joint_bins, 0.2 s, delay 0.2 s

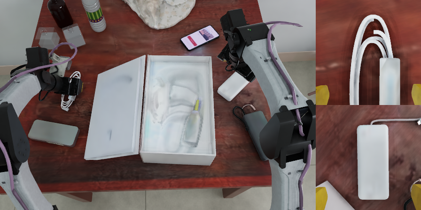R joints 14 132 130 -72 19 55, 506 -245 145, 33 -26 -91, -69 -72 -4, 80. L joints 9 121 87 -30 7 16, 495 370 45, 45 -5 -89, -15 -99 -2, 79. Camera 13 -15 846, 45 5 -89, 2 -100 -4

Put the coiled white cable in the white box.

128 131 133 124 128 128 217 128 128 128 128 127 127 215
